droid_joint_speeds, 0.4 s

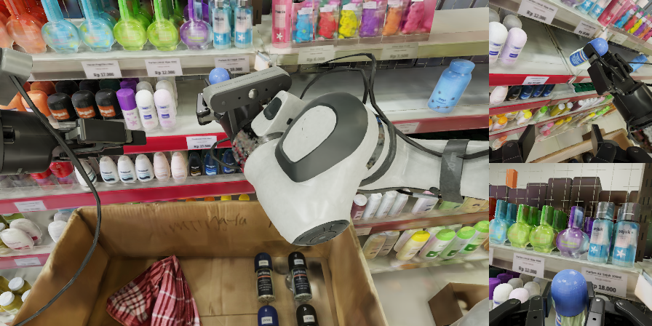R joints 19 -29 37 -139 -117 144 134, 386 -18 525, 93 35 7, 34 -93 10, 41. L joints -33 -70 -26 -162 -43 152 -20, 234 119 503, 56 -66 -50, -37 -74 57, 68. Camera -120 -45 792, 72 -3 -69, -4 -100 0

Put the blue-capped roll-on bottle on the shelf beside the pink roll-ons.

[-0.06, 0.40, 0.11, 0.09, -0.44, -0.45, 0.25, 0.98, 0.00, 0.00, 0.00, 0.00, 0.00, 0.00, 0.00, 0.25]
